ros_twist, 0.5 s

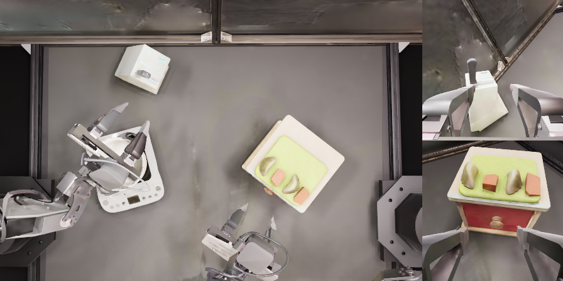R 29 -87 123, 72 -43 -55, -51 -86 2, 53. L 225 157 160, 79 -57 -23, -60 -64 -48, 48. Camera 148 0 814, 4 1 -100, 0 -100 -1

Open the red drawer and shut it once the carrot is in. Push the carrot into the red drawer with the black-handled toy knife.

right_twist: {linear: {x: 0.013, y: -0.013, z: -0.074}, angular: {x: -0.02, y: -0.02, z: -0.18}}
right_gripper: {position: 0.048}
left_twist: {linear: {x: 0.060, y: 0.002, z: 0.001}, angular: {x: 0.04, y: -0.09, z: 0.23}}
left_gripper: {position: 0.048}
